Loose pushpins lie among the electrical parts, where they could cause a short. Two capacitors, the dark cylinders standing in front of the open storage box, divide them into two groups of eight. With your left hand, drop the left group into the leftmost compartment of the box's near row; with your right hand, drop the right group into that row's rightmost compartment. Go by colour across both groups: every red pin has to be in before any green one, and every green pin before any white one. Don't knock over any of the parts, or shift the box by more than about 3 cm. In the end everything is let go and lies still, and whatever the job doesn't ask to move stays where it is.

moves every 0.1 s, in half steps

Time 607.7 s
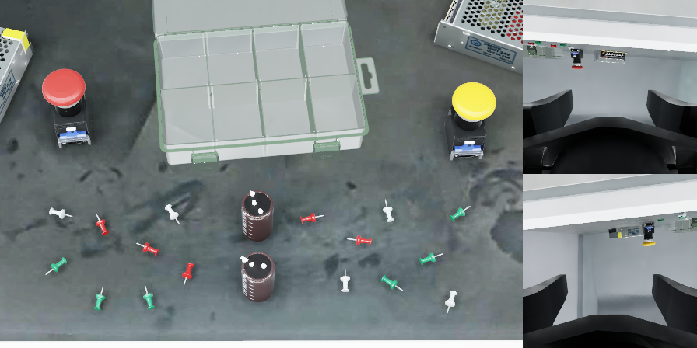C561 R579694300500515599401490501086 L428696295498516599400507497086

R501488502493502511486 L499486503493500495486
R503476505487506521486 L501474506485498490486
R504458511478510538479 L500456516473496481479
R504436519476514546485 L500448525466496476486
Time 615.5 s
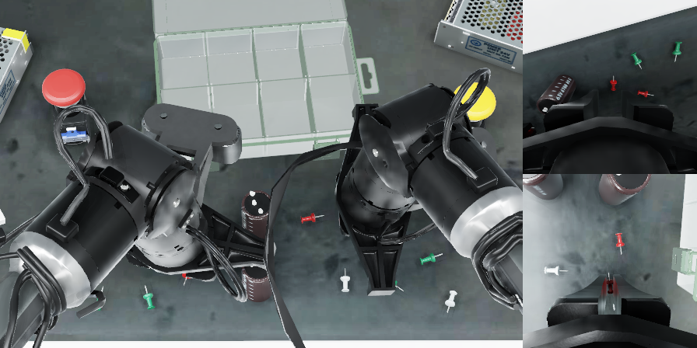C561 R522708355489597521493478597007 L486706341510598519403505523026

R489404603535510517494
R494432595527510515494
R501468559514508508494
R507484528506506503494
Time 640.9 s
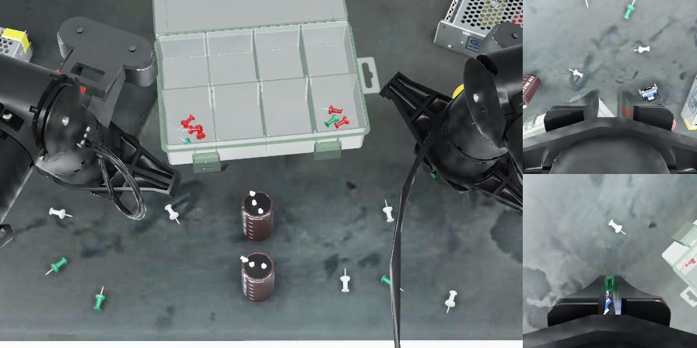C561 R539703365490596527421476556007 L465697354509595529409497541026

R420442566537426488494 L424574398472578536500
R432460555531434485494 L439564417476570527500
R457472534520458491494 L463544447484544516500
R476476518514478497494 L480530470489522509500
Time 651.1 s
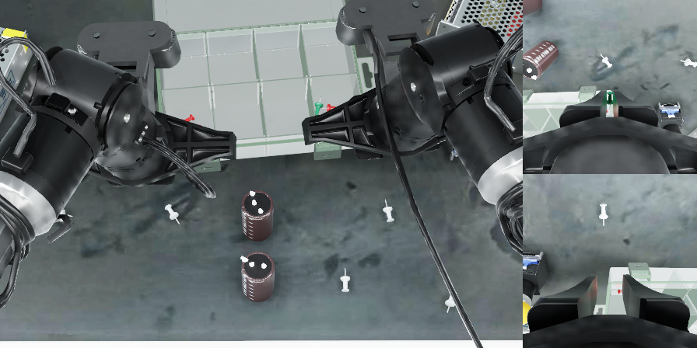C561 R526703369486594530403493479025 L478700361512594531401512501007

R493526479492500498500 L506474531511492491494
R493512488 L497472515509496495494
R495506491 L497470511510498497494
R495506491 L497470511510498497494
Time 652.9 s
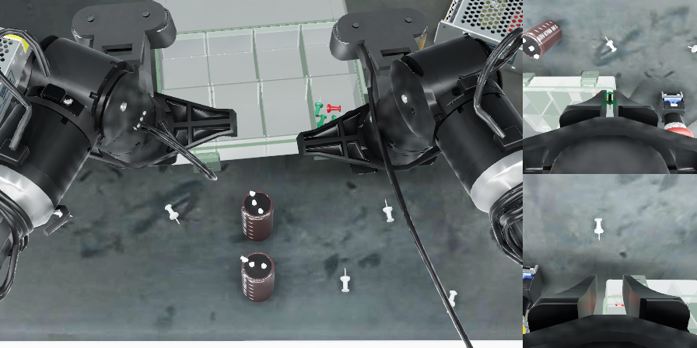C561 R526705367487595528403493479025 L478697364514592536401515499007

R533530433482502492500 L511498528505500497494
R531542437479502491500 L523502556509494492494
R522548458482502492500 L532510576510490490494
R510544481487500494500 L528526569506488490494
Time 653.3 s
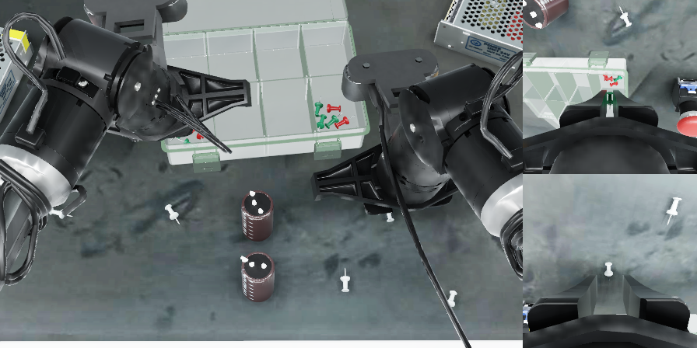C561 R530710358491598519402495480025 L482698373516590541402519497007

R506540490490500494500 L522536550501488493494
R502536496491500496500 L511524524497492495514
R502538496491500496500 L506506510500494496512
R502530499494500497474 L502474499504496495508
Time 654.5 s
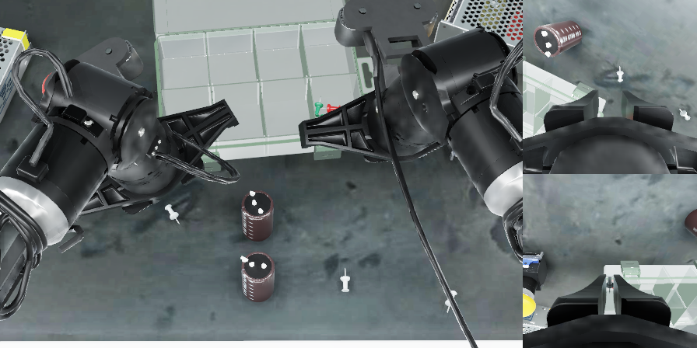C561 R525697367484593534403491479007 L480704357511595528417524450026

R491496521 L500518479490486499500
R496508509 L502504492
R498506508 L503502494
R498504508 L502504492
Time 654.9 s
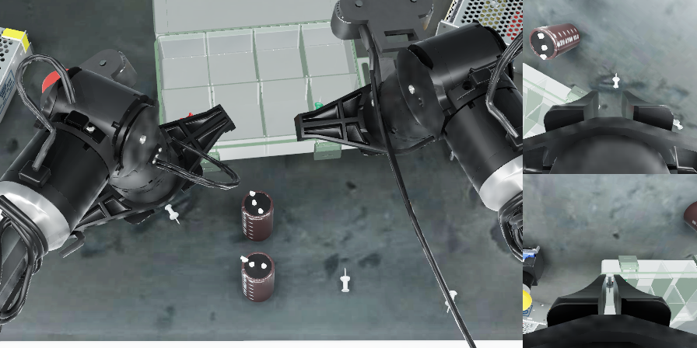C561 R524697368484593534403491479007 L480705356511596527419524446026

R499502510 L501504493
R499502507 L501504495
R500502504 L500504496
R500500504 L500504496
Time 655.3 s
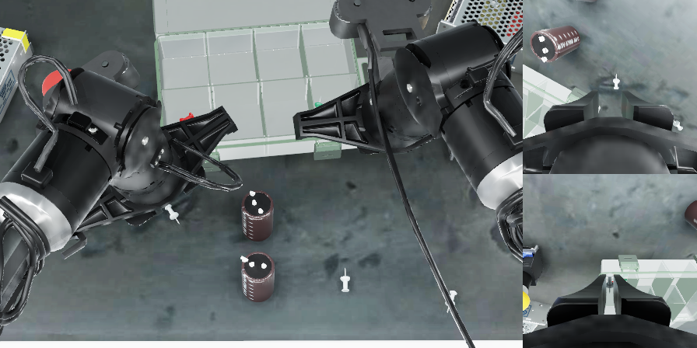C561 R524698369484593534403491479007 L480705356510596526419524447026

L498502497
hold
hold
hold
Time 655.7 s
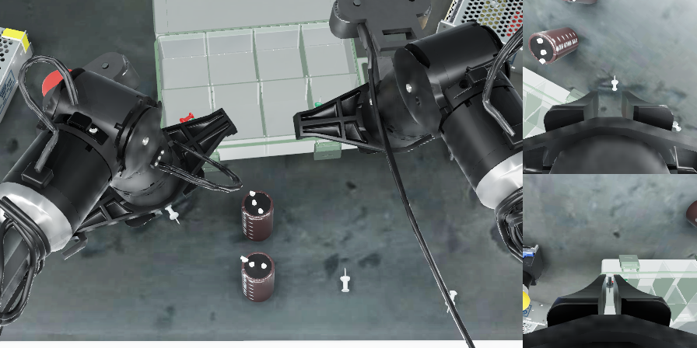C561 R524698369484593534403491479007 L480705356510596526419523447026

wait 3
R494498513503498501494 L501522502497500502500
R485498527504498502494 L501544502490500503500
R472502553510498506494 L501550502490500503500
R463508569513498506494 L501546502491500505500
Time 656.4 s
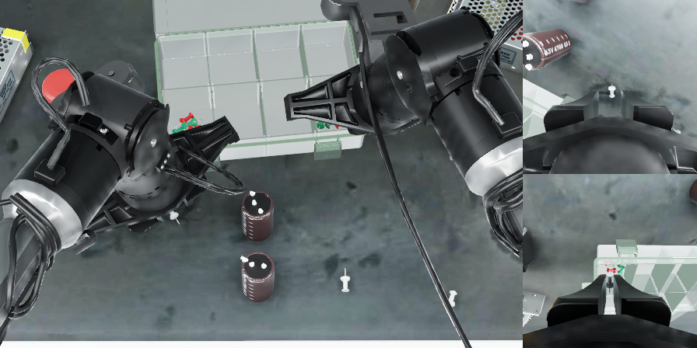C561 R521698376482591539403490478007 L480710356508597522418519446026

R468522557509498504494 L500534500493500504500
R475532542 L500528500
R486518520501498502514 L500516500498500501475
R492498509503498501512 L502514499498500501475
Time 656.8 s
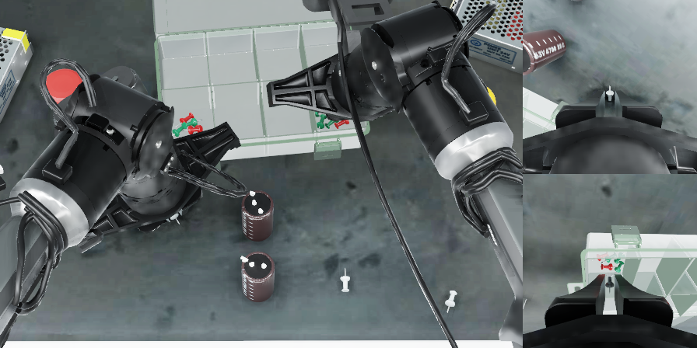C561 R518704382482590540403490478013 L480712356508598521418518445009

R498464497506500503508 L501494502502498499489
R499442487507500505500 L502476503506494494495
R508440445499506505500 L505442520513474486495
R514446404487512505500 L506408535520456475495
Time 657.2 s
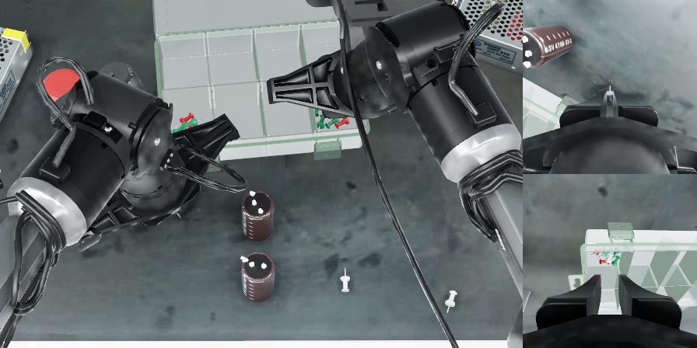C561 R518699378481590540403489479018 L481709357509597524423522440007

R520482374476518502508 L506406547520444470495
R521516364468522500508 L505424545515442470494
R522542361464524497505 L500456532509460479494
R524556364465524495500 L496482516503478489494
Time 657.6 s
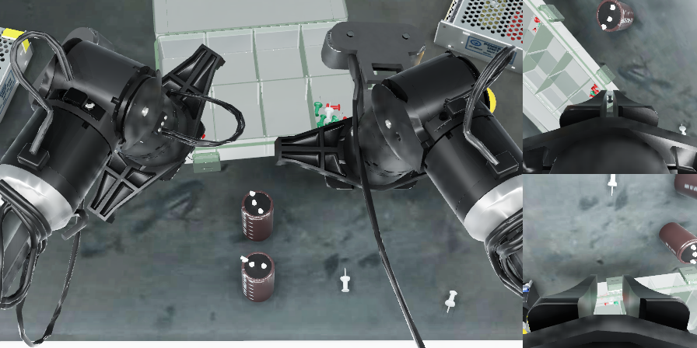C561 R521700357486595527401487493025 L483697364514592535445537425007

R520548385470522496500 L495498507501492497494
R516536408477520497500 L496502505
R510522446485514497500 L497500506
R508514470490508499500 L497500506
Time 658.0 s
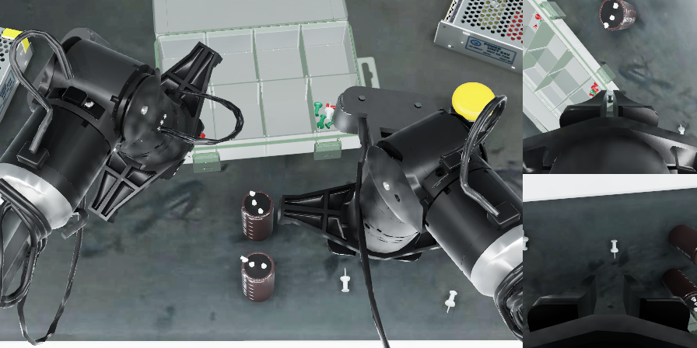C561 R522704344489597520401488504025 L483697364514593535446537424007

R507510484492502498500 L496500505
R505510485494500497500 L498500504
R505510485494500497500
R506512487494500497500
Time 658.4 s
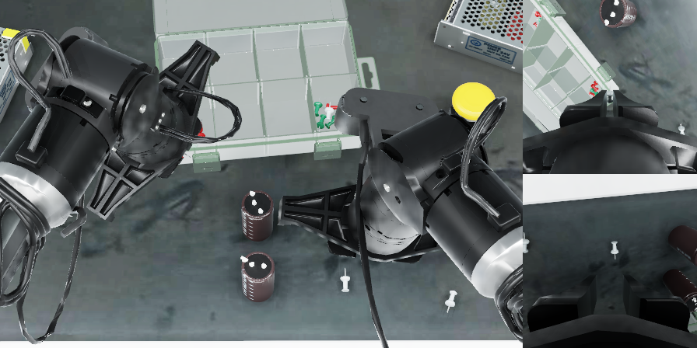C561 R523704344489598519401488504025 L482697364513593535447537424007

R506510487494500497500
R504506491
R503504494
R501504495
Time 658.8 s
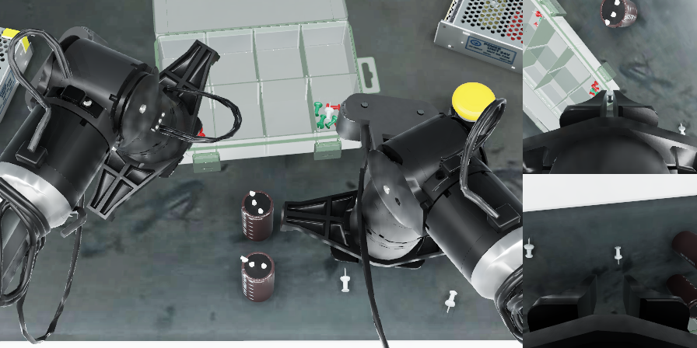C561 R523705343490598517401489505025 L482697364514592536447537424007

hold
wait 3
R486510487497496499500 L502500515503498498494
R474518475496490498500 L503500530504496495494
R477532476493492495500 L507500561507482489495
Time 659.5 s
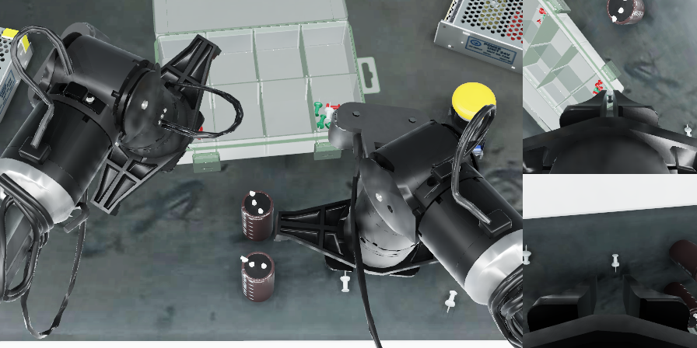C561 R521706340491598515400490502025 L483698368514592538449539424007

R481544483490494494500 L511500584510470481494
R490544494490496494500 L508514571504464479494
R500542500492500493500 L504526548498464480494
R501534502493500495500 L504516523498476488514
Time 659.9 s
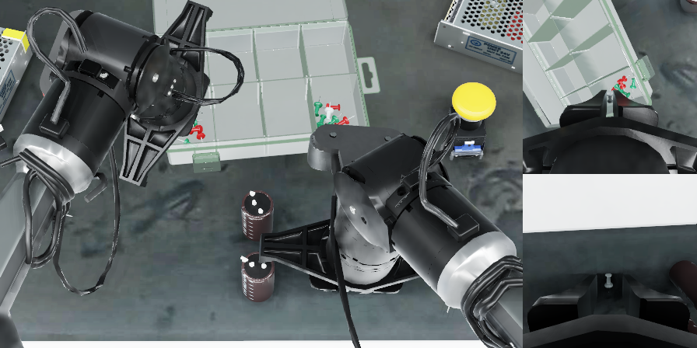C561 R520712338493599510400493500025 L484703378515590541468544416008

R500528500495500496500 L503496510501488493512
R501518502496500498474 L501460502506496494508
R501512502499500498474 L495436496510498494500
R500492512504500502488 L462426469506496499500
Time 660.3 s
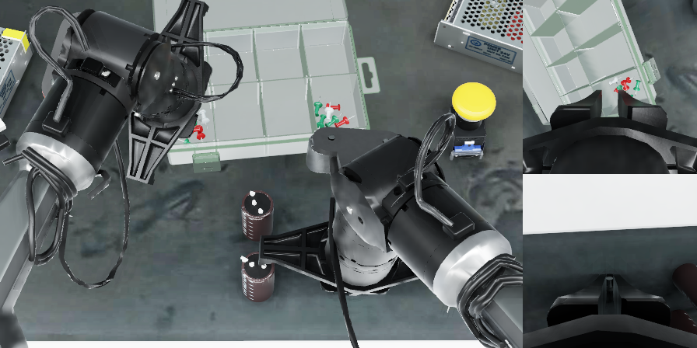C561 R520713338494599510400494500007 L483701379515589542472545415018

R498472522510500506494 L431422443501494502500
R497444559519498510494 L406462425490494506508
R494418595530496515494 L396502419480492509508
R496412627537494516494 L397542416472494511500
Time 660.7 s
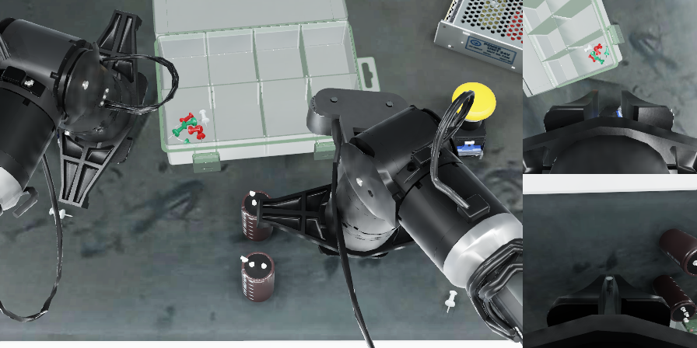C561 R518705348488597520401488498007 L468696367510593537475538411026

R499428636535492512494 L402562418470494512500
R499456620529490506494 L421556430474496510500
R500472601524490502494 L440546442479498507500
R501482562516492500494 L466524464486500503500
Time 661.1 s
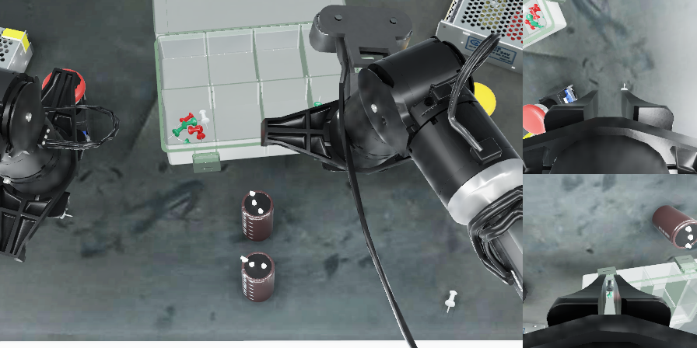C561 R517699365483593531402485491007 L455705357504597524477524406026

R502484536510496501494 L485512481492502502500
R504482519508498502494 L496504489
R504480516508500502494 L500504488
R504480516508500502494 L500504488
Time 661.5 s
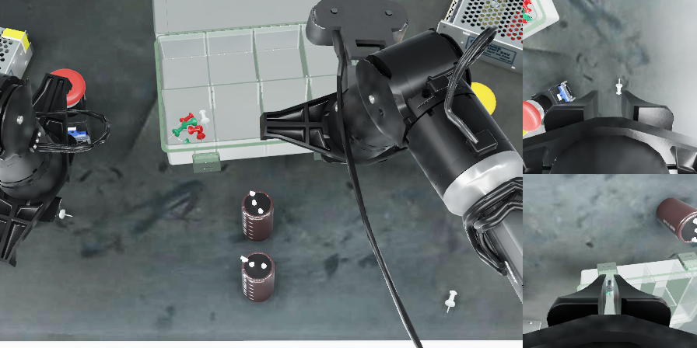C561 R517700367483593532402486489007 L454705356503597523477524406026

R503480514508500502494 L500504488
R502484512506500503494 L500504491
R503488510505500501494 L500502491
R499488507 L501502493
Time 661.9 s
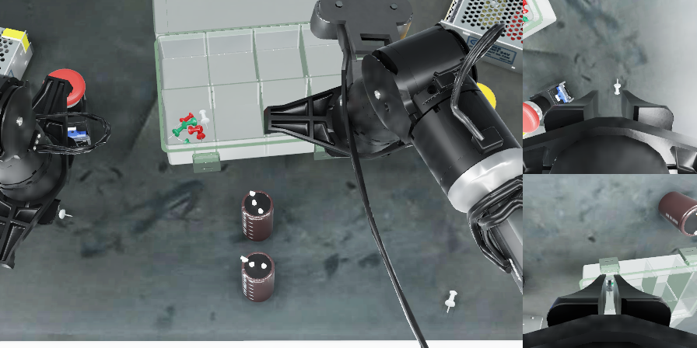C561 R518699368483593533402485489007 L454705355503597523476523406026

R499490505 L501502493
R499494503
hold
hold
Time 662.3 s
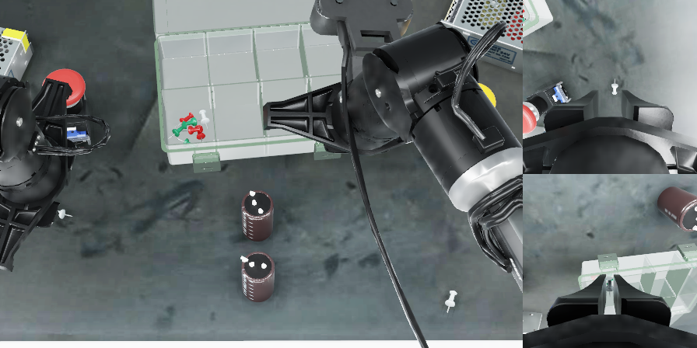C561 R517698369482592534402485489007 L454705355503598522476522405026

hold
hold
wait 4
R499500514503502501494 L499522503496500500500
R498500529506502503494 L499542503489500501500
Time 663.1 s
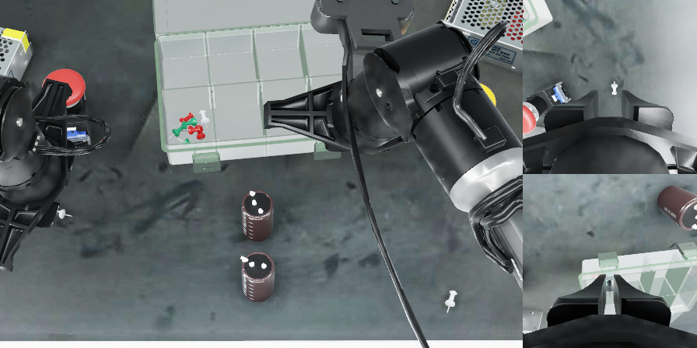C561 R517697369482592535402485489007 L454706355503598521476521405026

R496502562511500503494 L501550502488500502500
R495510588515498503494 L501548502489500501500
R498528577511494499494 L501536502492500502500
R500540553504490495494 L501530502494500501500
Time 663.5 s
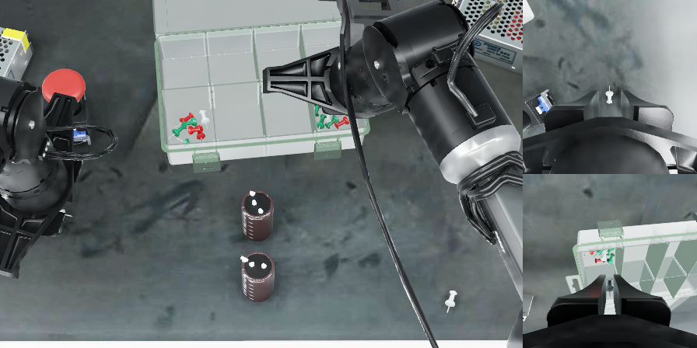C561 R517700381480589541402485486007 L454712355502599516476516404026

R500528528501492495514 L502522503496500500475
R498508513502496499512 L502514503498500501475
R505472493504500502508 L510486510506500499489
R512444481505502504500 L520460519514500497495
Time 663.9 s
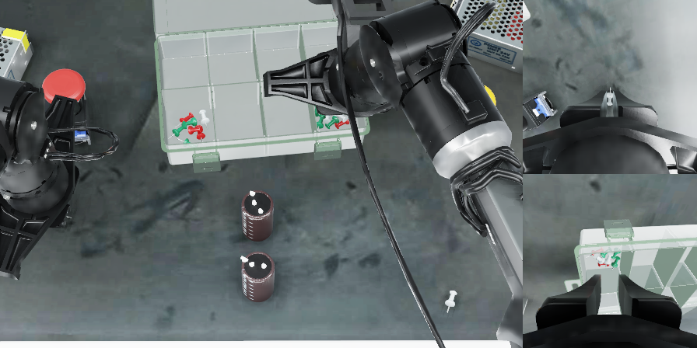C561 R517702382481589541402487483018 L454712355502599516476516404007

R540448438493514504500 L554426545526498490495
R567464400481524504500 L588398570537494484495
R584502374469536502508 L599412573536490482495
R590532371463542500508 L594442564526488481495
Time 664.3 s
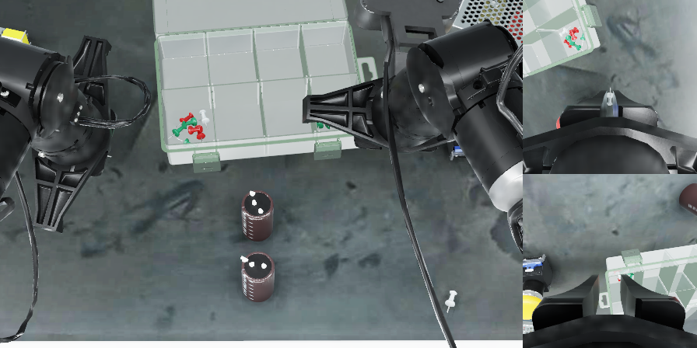C561 R528696366485593533401485497023 L466698364508594533480534408007

R588552372461546499505 L558480541512490489495
R588564372460548498500 L528494525506494494495
R575558388467544498500 L511496512
R561548405471540498500 L508492509
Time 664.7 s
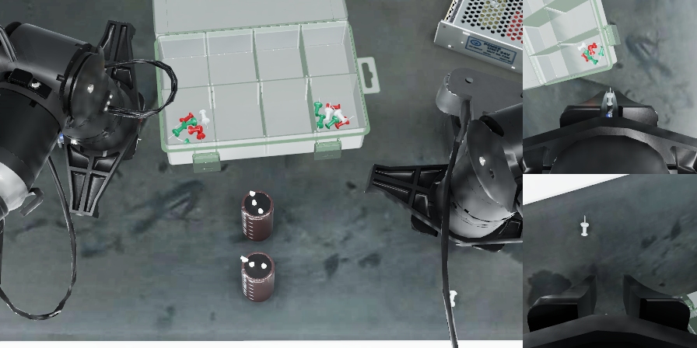C561 R542702346492598519404488524026 L470698367510593535484536408007

R535534443481526499500 L508492509
R516524472487514498500 L508492509
R506522487490506499500 L507492508
R504522491489504497500 L507494508
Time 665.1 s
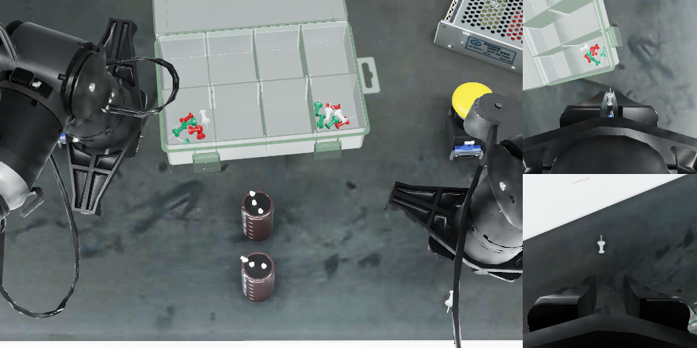C561 R544703341493598518406488531026 L471698368510593536485537408007

R504524491489504497500 L504496507
R504524491489504497500 L501498506
R504522491489502497500
R504518491492502498500
